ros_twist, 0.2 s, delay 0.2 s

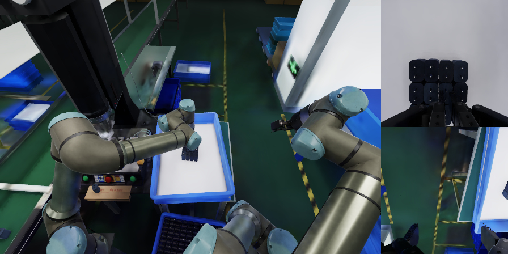R 376 -438 444, 47 2 -88, -1 100 2, 88. L 532 -37 124, -4 0 -100, 8 100 0, 10. Camera -115 -68 997, 67 2 -74, 1 -100 -1

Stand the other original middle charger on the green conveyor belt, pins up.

right_twist: {linear: {x: 0.000, y: 0.000, z: 0.000}, angular: {x: 0.00, y: 0.00, z: 0.00}}
right_gripper: {position: 0.088}
left_twist: {linear: {x: -0.001, y: 0.000, z: -0.015}, angular: {x: 0.00, y: 0.00, z: 0.00}}
left_gripper: {position: 0.010}
